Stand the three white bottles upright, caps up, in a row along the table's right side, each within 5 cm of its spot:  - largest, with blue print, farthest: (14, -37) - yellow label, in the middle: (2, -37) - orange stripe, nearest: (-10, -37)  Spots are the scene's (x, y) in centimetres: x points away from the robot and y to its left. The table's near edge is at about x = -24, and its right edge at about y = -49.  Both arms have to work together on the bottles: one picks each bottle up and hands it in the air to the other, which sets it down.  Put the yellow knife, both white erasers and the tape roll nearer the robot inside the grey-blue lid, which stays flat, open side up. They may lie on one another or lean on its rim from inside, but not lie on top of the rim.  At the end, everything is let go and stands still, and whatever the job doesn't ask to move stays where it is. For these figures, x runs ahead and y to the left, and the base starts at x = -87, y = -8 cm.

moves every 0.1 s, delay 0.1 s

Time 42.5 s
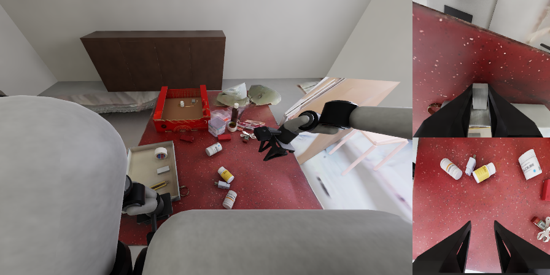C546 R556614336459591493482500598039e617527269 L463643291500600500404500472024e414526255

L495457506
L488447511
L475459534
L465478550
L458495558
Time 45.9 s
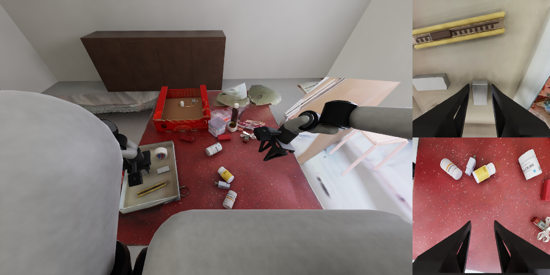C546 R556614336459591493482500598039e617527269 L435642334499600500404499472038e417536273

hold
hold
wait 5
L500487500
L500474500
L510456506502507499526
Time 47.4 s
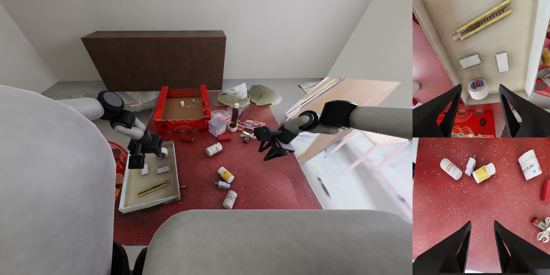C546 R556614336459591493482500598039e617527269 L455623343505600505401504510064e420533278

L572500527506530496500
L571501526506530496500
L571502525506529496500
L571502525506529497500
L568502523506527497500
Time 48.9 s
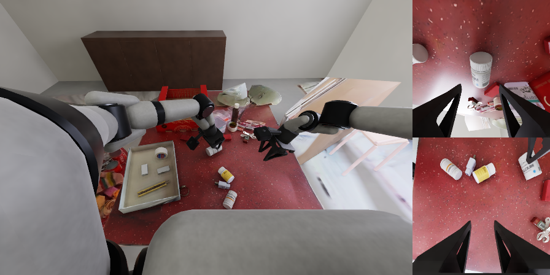C546 R556614336459591493482500598039e617527269 L512630365522596515445499583064e454548306

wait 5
L503509503
L506520506499499500500
L508527507
L509530502e523503506
L507522501e520495505
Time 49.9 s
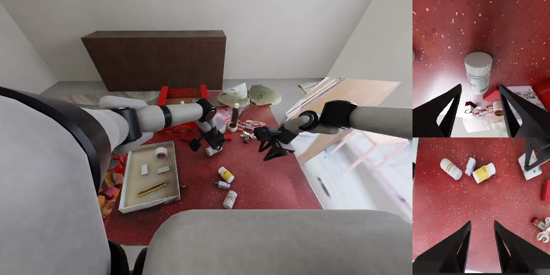C546 R556614336459591493482500598039e617527269 L515639367522596515444500583064e458550307

L504512503
L505501507
L503502502
L501501501501500500460e506493501
L499501501501500500460e505492501
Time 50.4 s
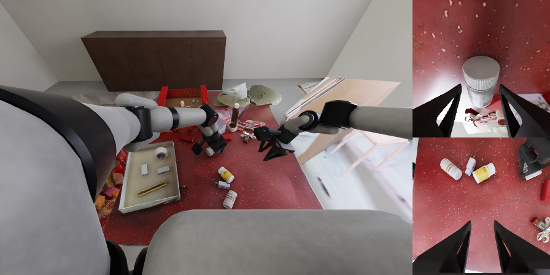C546 R556614336459591493482500598039e617527269 L516642367523596514444501583052e463549308

L499500502501500501460
L500499504501499500460
L499500502500499500461
L499500501500500500461
hold
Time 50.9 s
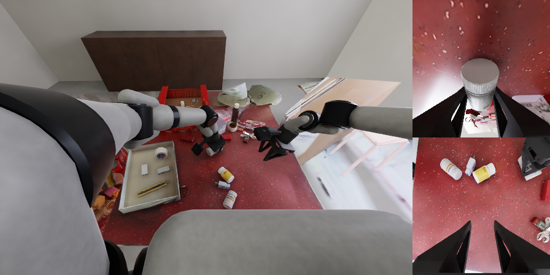C546 R556614336459591493482500598039e618526268 L516642367522596515444500583040e464547309

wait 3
R493493497502507506528 L500487501
R487485494504513512528 L500475501
R483478491504518518518 L500466499496491497490
R483476489504520520500 L498465499493483493490e487479498
R481476488502521522500 L496472495488476490490e484486496
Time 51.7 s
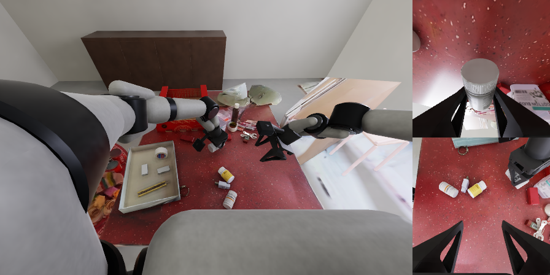C546 R549607334442581506501493600066e619524263 L518632367526596512439506579040e461543308

R479475489501520524500 L496478493485472490490
R479479492501517523500 L499483489483471489490
R478482492500515522500 L500487484481472489490
R481492496499510515500 L500489481480472490490
R484500499499505507500 L500489482480472491490
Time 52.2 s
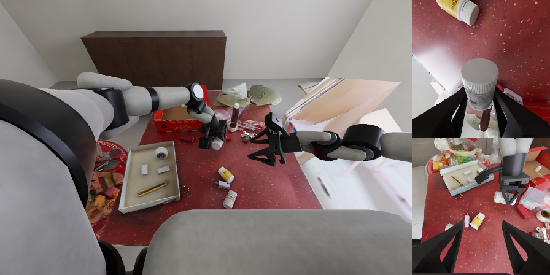C546 R538596330420554527531499595066e620521256 L519621362541591502414538535040e453539306

R491502501 L501491481479473492490
R495500500 L501493480477474493490
R500500500 L502493480477474494490
L503494479476475494490
Re496495502 L502494478475476495490
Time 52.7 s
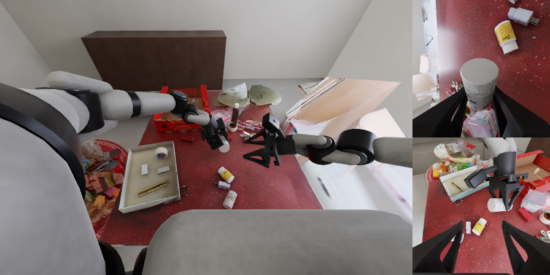C546 R535596330419551529534500594066e620523257 L523616350558581489420552469040e444536301

Re496495502 L502495479474476495490
R500497504 L502495477473478496490
R499494507 L503495477472478496490
R500498503 L503495477471479497490
R501499502 L504495477470480497490
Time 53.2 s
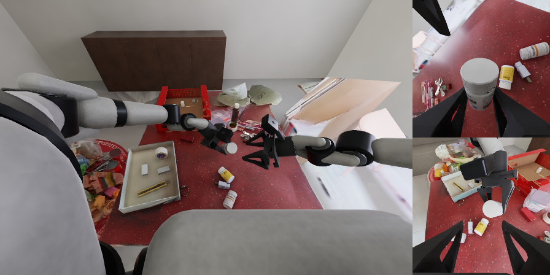C546 R534597329418550528533502594066e619522258 L526613340570568479447530421040e438535296

R501499502 L504496479471483498490
R501499502 L503496478472485499490
R501499502 L501499486484491499490
R501499502 L500500493495498499490e494504496
R501499502 L499501498
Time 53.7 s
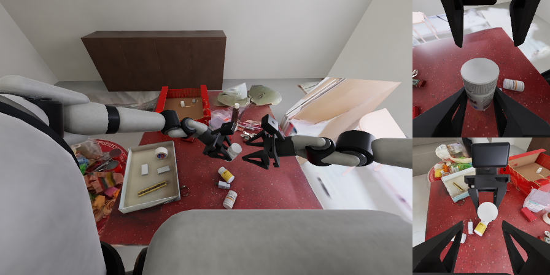C546 R534597329418550528534501594066e619522258 L527611333577558472466501406040e435535294

R501499502 L499501498
L499501498
L499500498
L499500498
hold
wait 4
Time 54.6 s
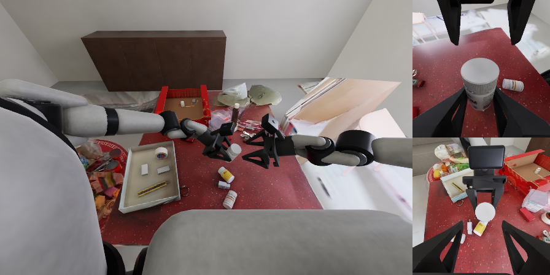C546 R534596329419550529534501594066e619522258 L527611333577558472465500406040e434536293

hold
R493506505
R485512509500499501500
R479513509
R480514504
R485510503
R488508503
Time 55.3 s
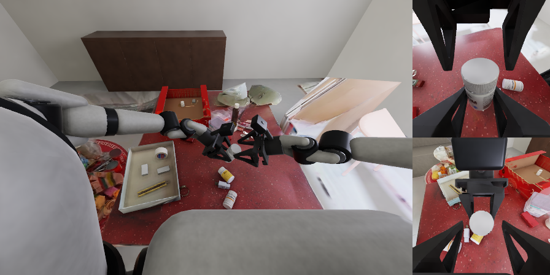C546 R527600333418549529534501594066e619528265 L527611333577558472465500406040e434536293

R494506501500500500460
R497504499500500500460
R500503498500499499460
R500502499500499499460
R500502499500499499460
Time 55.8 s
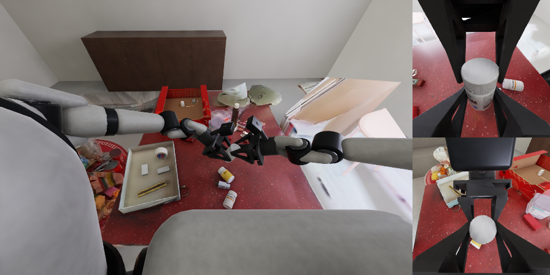C546 R525601334417548529534501594040e618530267 L527611333577558472465500406040e434536293

R500502499500499499460
R500502499
R500502499
R500502499
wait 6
L500500500500500500524
L500500500500500500524
L500500500500500500522
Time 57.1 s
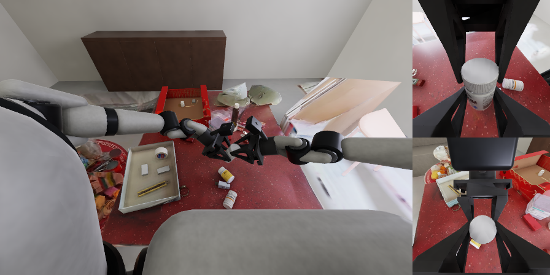C546 R525602334418549529533501594040e618531267 L527611333577558472465500406049e434536293

R499498500 L500500501500499500506
R498498500
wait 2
R510500507 L491494505
R521503514 L481488507
R538506525498501496490 L482499506498496507500
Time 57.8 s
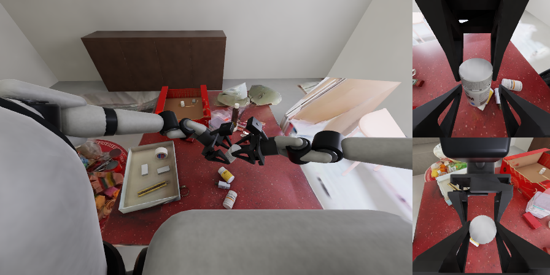C546 R528603336417549527532501595040e618530267 L524610333577557471465500406063e434534293

R552510533497502491490 L489513502496492514500
R558510537496501489490 L501517496493488521500
R559509538496501489490 L507513495492485525500
R558509538496501490490 L509508499494483526518
R554509538497499490490 L509508500496482526518
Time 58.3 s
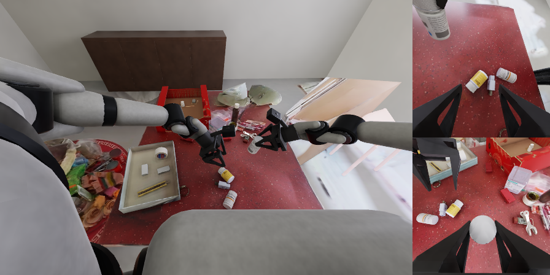C546 R555609352427564526535501594040e618530269 L521616333560577478489481402066e437528294

R549516534497499490490 L507512498497480526512
R544522531497499491490 L507514495497480525500
R525533518497499494490 L506513496499479524500
R511540509497499496490 L506513500501478523500e531528520
R498535501 L504515498502477523500e533527518
